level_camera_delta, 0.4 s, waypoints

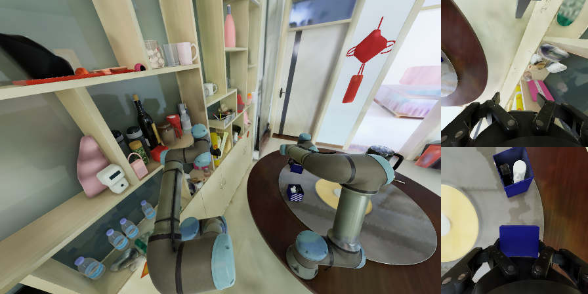R 569 827 850, 0 100 -1, -89 1 46, 84. L -110 552 733, 5 87 48, -99 -2 14, 88. Camera 974, -4 55 84, 100 8 0

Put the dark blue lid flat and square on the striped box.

R430490367500459500485
